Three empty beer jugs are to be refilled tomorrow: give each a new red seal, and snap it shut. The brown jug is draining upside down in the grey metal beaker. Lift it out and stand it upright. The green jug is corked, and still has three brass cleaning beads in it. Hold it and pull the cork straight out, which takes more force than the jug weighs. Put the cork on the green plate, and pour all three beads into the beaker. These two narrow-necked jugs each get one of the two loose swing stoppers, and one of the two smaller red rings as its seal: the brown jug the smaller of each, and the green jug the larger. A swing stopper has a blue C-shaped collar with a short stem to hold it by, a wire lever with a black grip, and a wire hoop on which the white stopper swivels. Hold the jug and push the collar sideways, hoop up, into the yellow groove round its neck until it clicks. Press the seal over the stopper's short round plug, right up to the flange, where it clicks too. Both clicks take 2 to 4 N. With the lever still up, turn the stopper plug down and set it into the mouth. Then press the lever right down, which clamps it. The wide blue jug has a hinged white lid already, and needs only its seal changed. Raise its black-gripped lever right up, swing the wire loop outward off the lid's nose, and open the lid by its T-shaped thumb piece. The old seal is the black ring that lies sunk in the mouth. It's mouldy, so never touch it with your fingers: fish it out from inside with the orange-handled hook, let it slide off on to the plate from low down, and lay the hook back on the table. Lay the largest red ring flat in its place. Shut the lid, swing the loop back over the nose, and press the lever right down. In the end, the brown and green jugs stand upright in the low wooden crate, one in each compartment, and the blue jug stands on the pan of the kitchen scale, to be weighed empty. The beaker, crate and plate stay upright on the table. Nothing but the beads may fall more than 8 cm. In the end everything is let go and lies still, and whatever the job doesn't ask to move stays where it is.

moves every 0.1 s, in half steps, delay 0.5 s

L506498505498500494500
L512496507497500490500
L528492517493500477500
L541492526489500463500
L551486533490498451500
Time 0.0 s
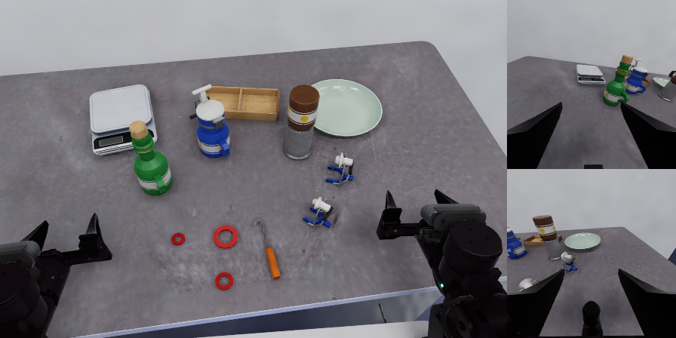C553 R569649349495524597600505504088 L420647335496521598598484508088

L559482537488498443500
L567482543486498435500
L575484545484498430500
L585486548482498422500
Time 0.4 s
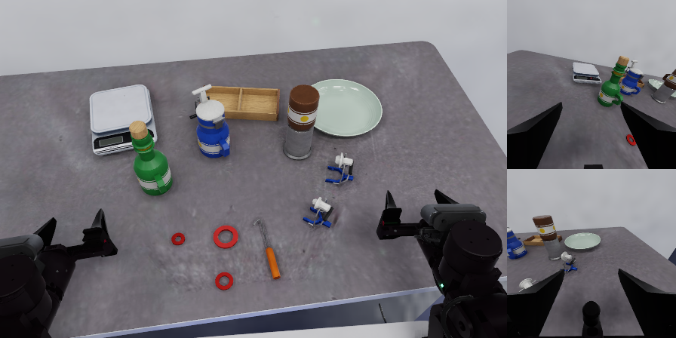C553 R569649349495524597600505504088 L425646337501525597596472507088

L592486553480498416500
L602490558478500409500
L609494560477502405500
L613496559474502403500
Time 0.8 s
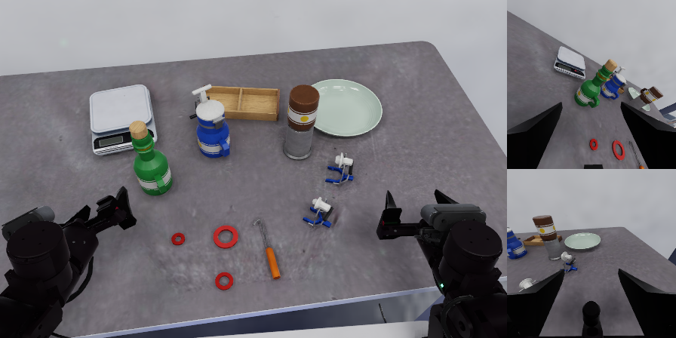C553 R569649349495524597600505504088 L438642345513532594578438511088

L612496557474502403500
L612498557476502403500
L610498558476502403500
L608500556477504405500
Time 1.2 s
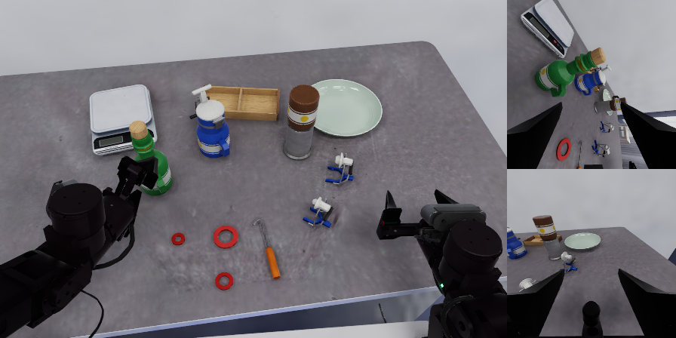C553 R569649349495524597600505504088 L456640356530533589535409522088

L605500553477504407500
L602508552476504409500
L600512550476504409500
L595520550475504412500
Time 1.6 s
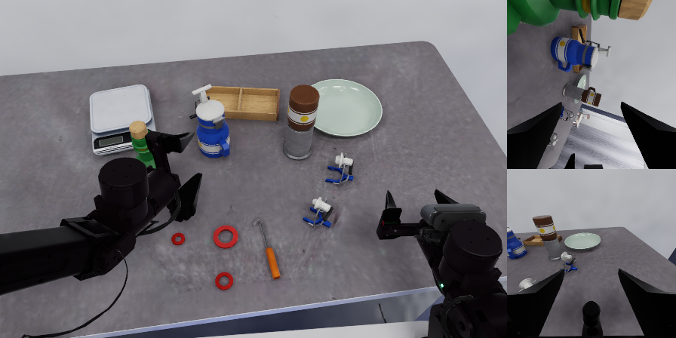C553 R569649349495524597600505504088 L477640368548522585478409536088

L594526550475504412500
L581530543476502424500
L569532536477502434500
L546530524482502453500
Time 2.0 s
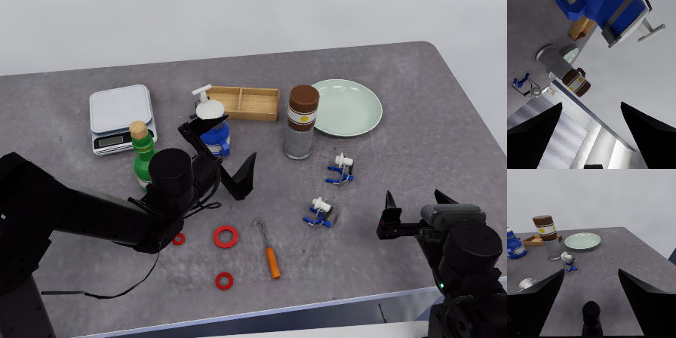C553 R569649349495524597600505504088 L497639379558501582434441547088

L531532514487502468500
L514528506492500486500
L506528500493500496500
L503528497
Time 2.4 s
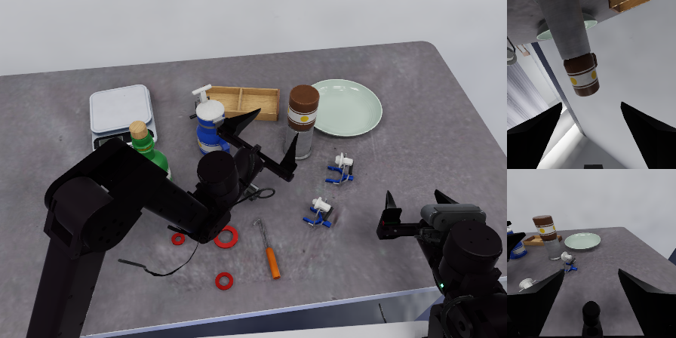C553 R569649349495524597600505504088 L513641389555482582416486553088

L505528496
L505528496
L505530496
L503524497
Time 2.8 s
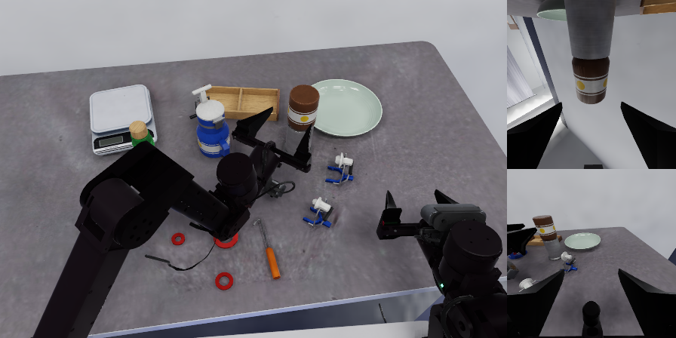C553 R569649349495524597600505504088 L517641391552477582416500554088

L501514498
L500506500
hold
hold
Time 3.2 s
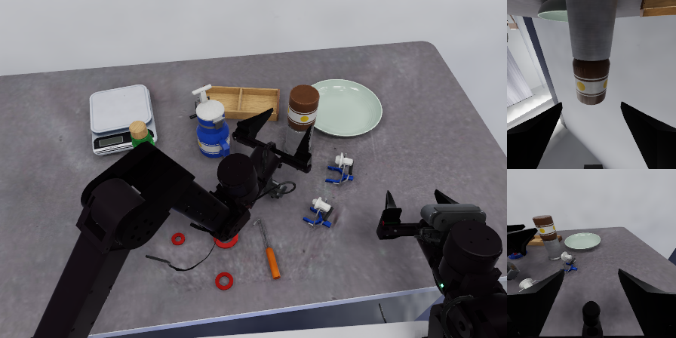C553 R569649349495524597600505504088 L517643391552479583416501554088

hold
hold
L503498503
L505498509
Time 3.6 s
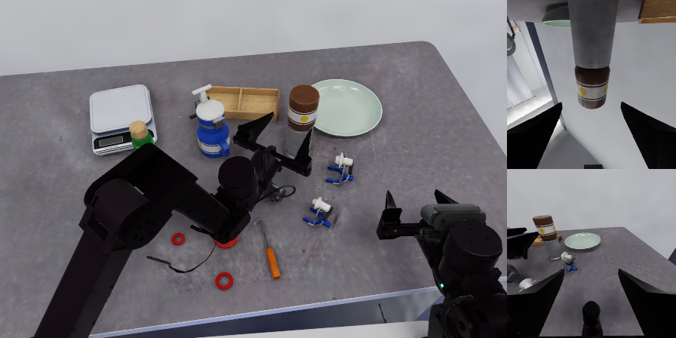C553 R569649349495524597600505504088 L517645391553480583416501554088

L513498523502500501500
L519500536
L521504544
L526508547
L523510537
L518510528
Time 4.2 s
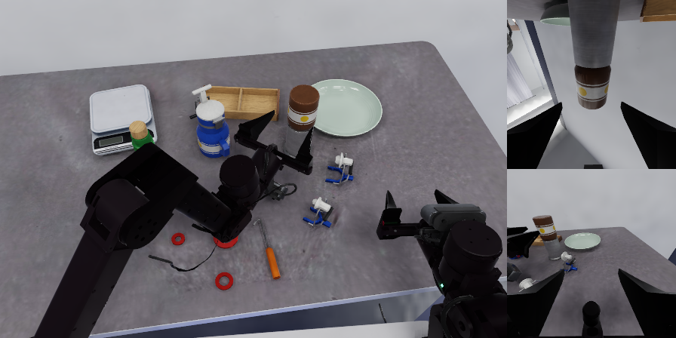C553 R569649349495524597600505504088 L519644393552478582416501554088

L512506519
L508506514
L505508509501502502460
L501506504501502502460
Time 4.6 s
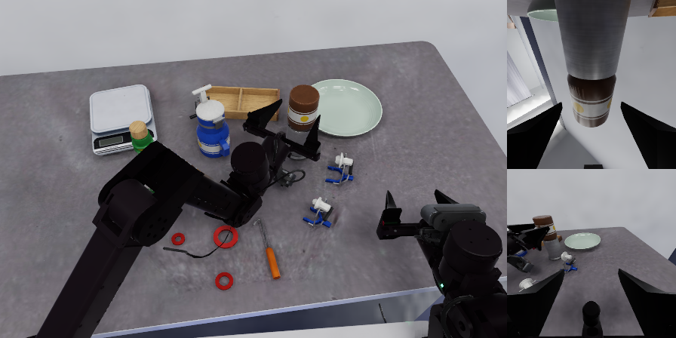C553 R569649349495524597600505504088 L523644401552478583415501553088

L499504502501502502460
L500502500501502502460
L500502500501502502460
L500502500501502502460
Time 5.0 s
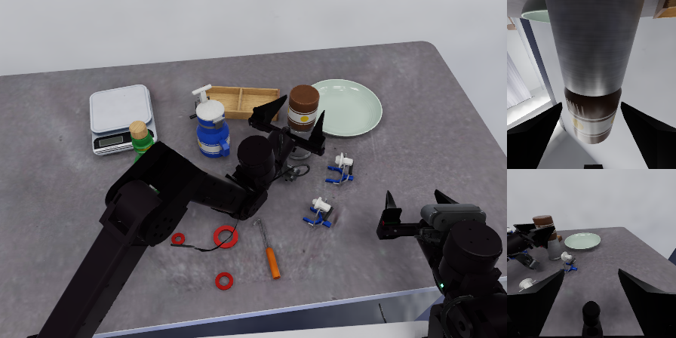C553 R569649349495524597600505504088 L525644404552478583415501553075

L500492500
L500484500
L498460501
L498436501
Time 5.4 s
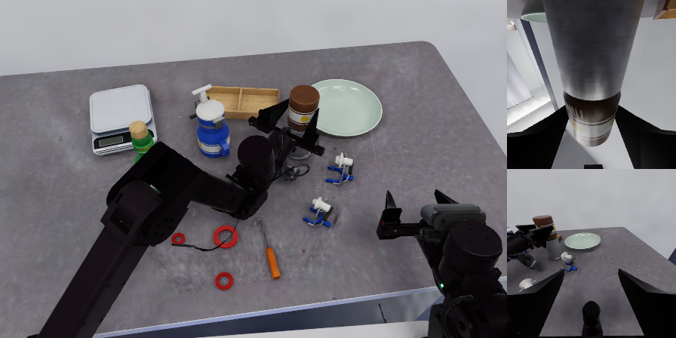C553 R569649349495524597600505504088 L525645404552478582416501554062

L498410501505500494490
L498382499510498491490
L495366497513498488490
L496364495513498488490
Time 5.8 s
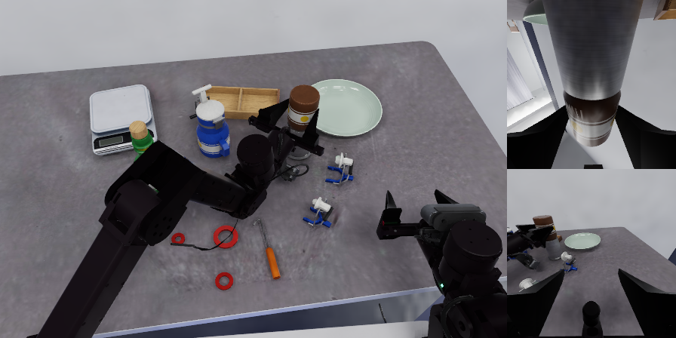C553 R569649349495524597600505504088 L525645404554482582416500554062

L496386495513500488490
L498406494512500490490
L498430494512500490490
L498440494512500490490
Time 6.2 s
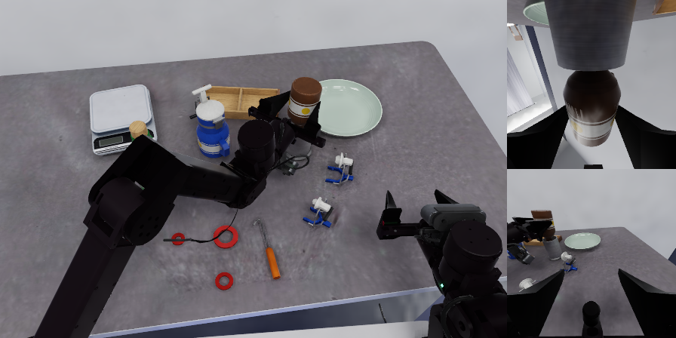C553 R569649349495524597600505504088 L525636404554487583416499554062

L498440494513500488490
L498438492513500488490
L498438492515500487490
L498438492515500487490
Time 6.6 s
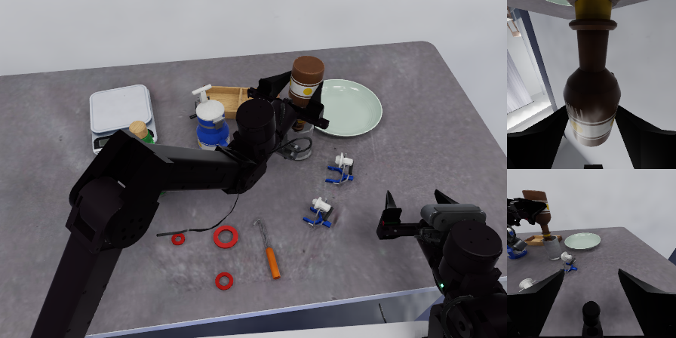C553 R569649349495524597600505504088 L525627405554487583416499554062

L498446494514500490490
L499466496509500493490
L499488498
hold
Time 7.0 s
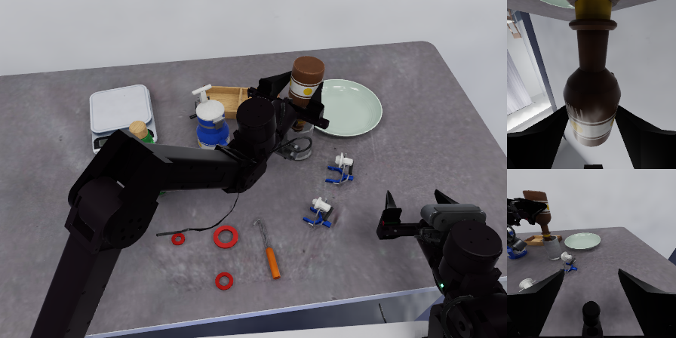C553 R569649349495524597600505504088 L525627404554487583416499554062

hold
hold
R496504499498496499460 L499502498504500505490
R490508501495492497460 L501502496507500509490
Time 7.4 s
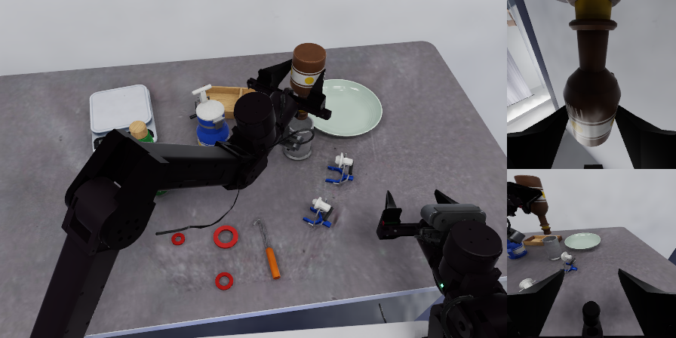C553 R569649349495524597600505504088 L525619404553479582416500554062

R475518501487480491460 L499502490520500519490
R463522500484470488473 L497498484531500529490
R450522500482460487486 L495498476550500544490
R444518501481456485500 L490500474562500557490
R443518504483454484500 L489500470573498564490
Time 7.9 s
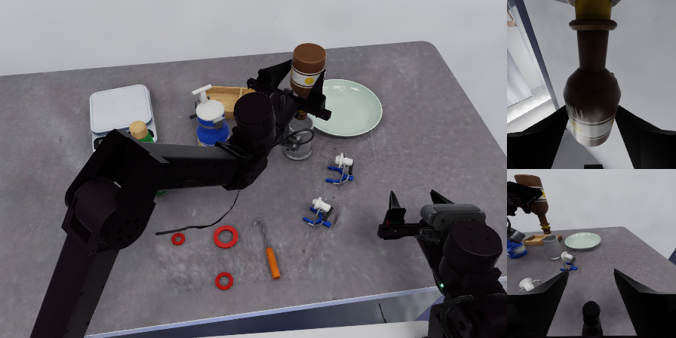C553 R568650349493526596600504506055 L525620404553479582416498554062

R443518504483454484500 L491502467576498570490
R441518505483454484500 L493504462579498571490
R443520506483454484500 L493508460581500572490
R443522506481454485500 L491518463581500572490
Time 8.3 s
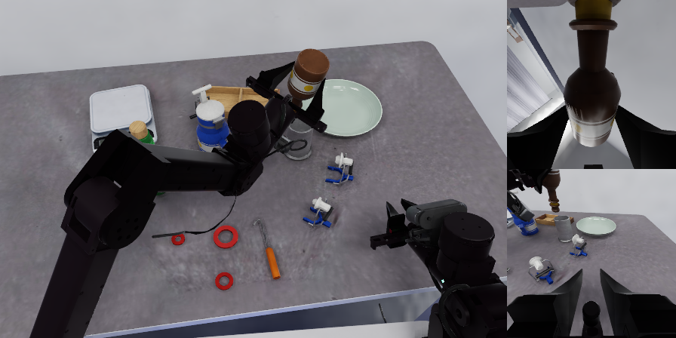C553 R561659348476543587596498528029 L524620399560473575421464550062

R443524504481452485500 L492528465581498570490
R445524503481454485500 L492542465581498570490
R448526500479456485500 L492554465579498573490
R460520499485466490500 L493568467579498573490
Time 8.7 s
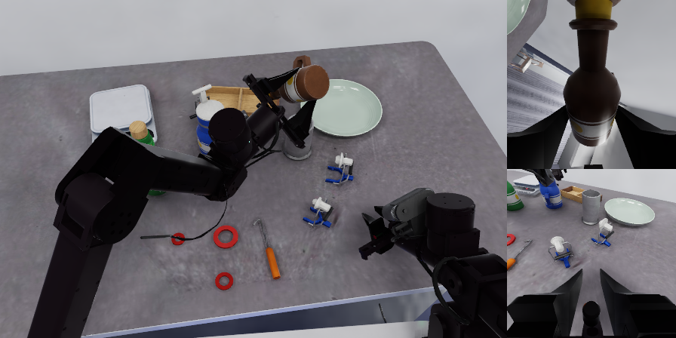C553 R551666347459560569584496554029 L523622392574471560449417523062

R470514498490474493500 L491576469579498573490
R483504499495486497500 L489588470579498573490
R490496501498494501500 L489594470579498573490
R494494502 L489598470579498573490
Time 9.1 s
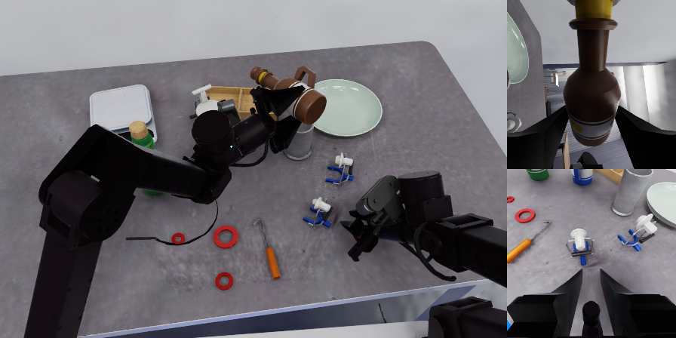C553 R542672348450574545565498576029 L522629385586480547490403477062

R494494502 L491600469579500573490
R494496502 L492590473571500567490
R494496502 L491582476565500560490
R496496501 L491568484548500542490
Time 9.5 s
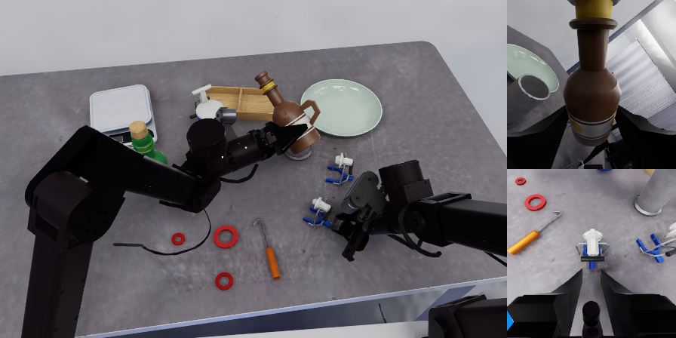C553 R539674347448578536557499582029 L520644378591500542529429435062

R498496501 L493562491531500529490
L495548497515500516490
L498536499508500506490
L499524498
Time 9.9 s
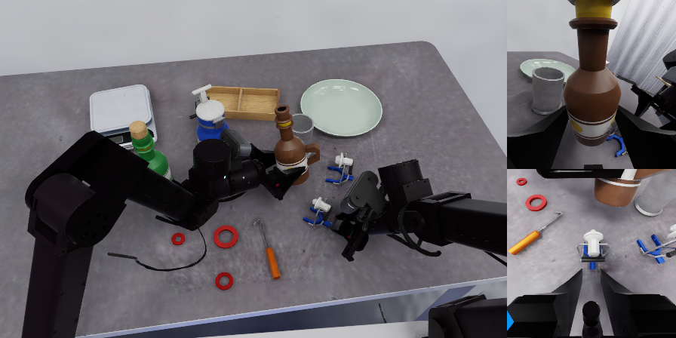C553 R538673347448577536556499583029 L519660373587518545548480415062

L499520498
L499512498
L499508498
L499506498
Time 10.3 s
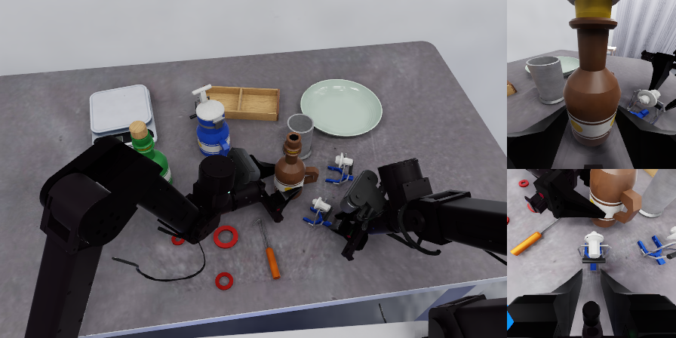C553 R538673347447577536556500583029 L518669372585523548549498413062

L499506498
L498506499
L499504498
hold
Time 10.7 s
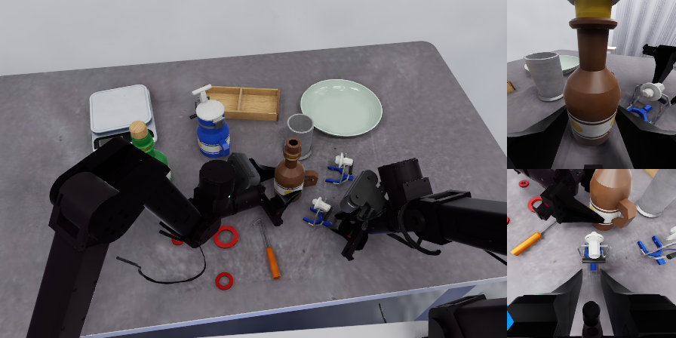C553 R538673347447577536556500583029 L518671372585522548549499413062

hold
hold
hold
R499508502 L500502500
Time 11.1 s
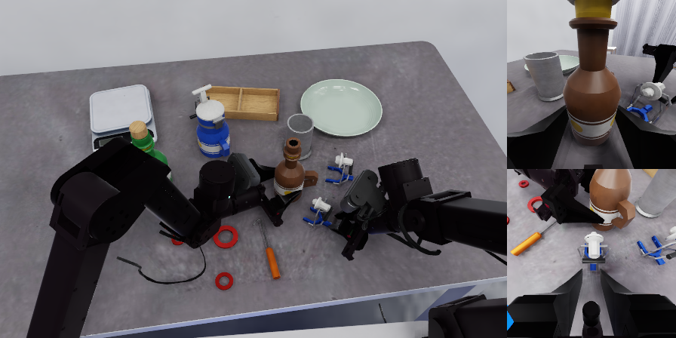C553 R538673347447577536556500583029 L518671372585522548549499413062

R500514506 L500504500
R495522510
R489528512
R488524510
R491516507
R497510503502502499471
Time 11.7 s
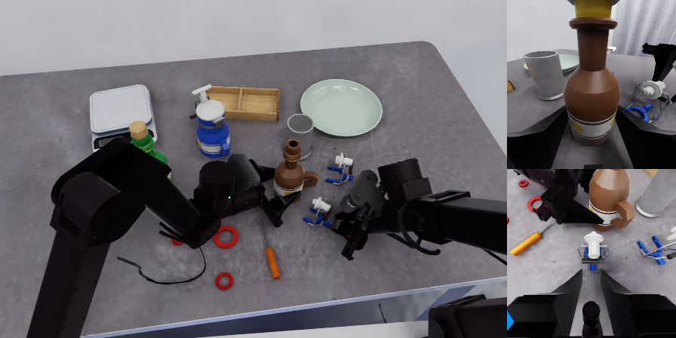C553 R538674348447577536556500583029 L518672371585522548549499413062

R502508499500502500471
R504506499499502498486
R504506499498502499490
R503506497498502499490
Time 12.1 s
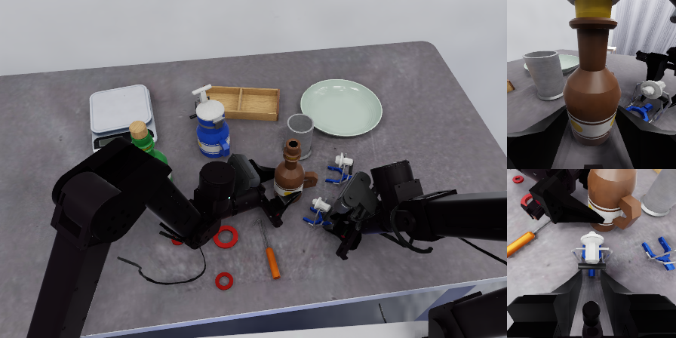C553 R536677350446577535555500584029 L518672371585522548549499413062

R503506497499502498490
R503506497
R504506499
R503506497
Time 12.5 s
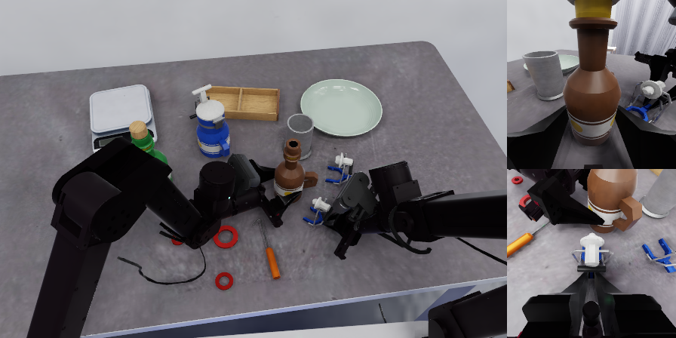C553 R535678350446576536555499584010 L518672371585522548549499413062

R503506497
R503504497
R503504497
R503504497
R503504497
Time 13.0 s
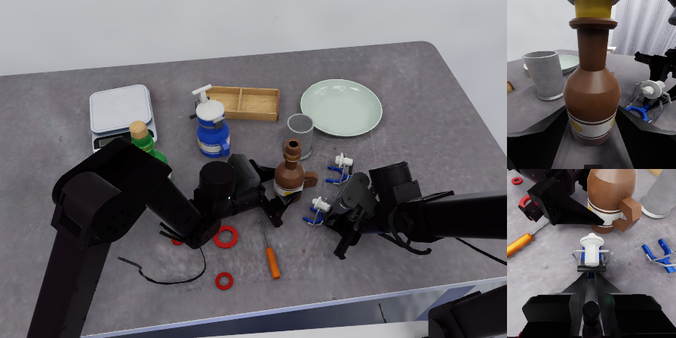C553 R535678350446576537555499583010 L518672371585522548549499413062

R503498497
R503490495
R507462494498498499490
R507434496498494501490
R515408494504482505490
R525400485504470507490
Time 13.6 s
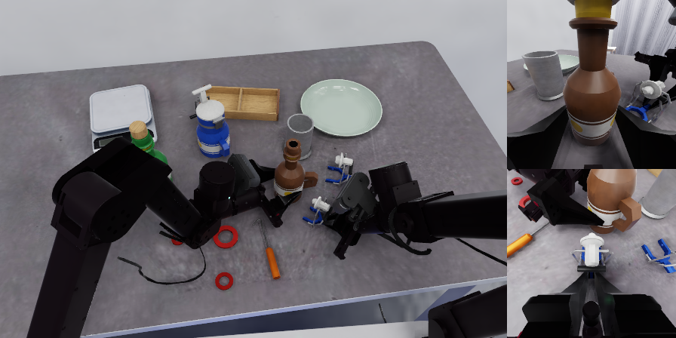C553 R535678350446576537555499583010 L518672371585522548549499413062

R510398514502464508490
R489396547502460508490
R474408570507464509490
R470424569505470509490
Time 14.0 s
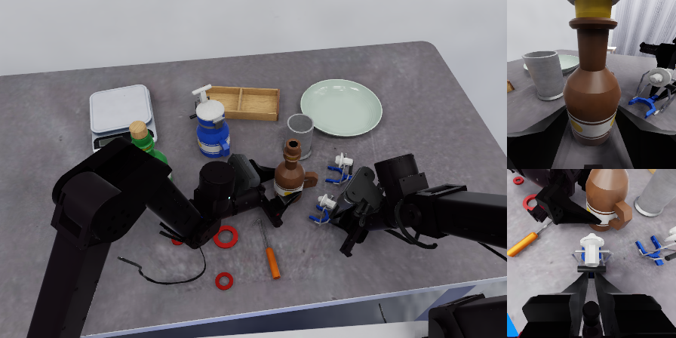C553 R539669349449579534555499584010 L518672371585522548549499413062

R466448549505480509490
R463462531505488509490
R461474517503492510490
R461478517505496509490
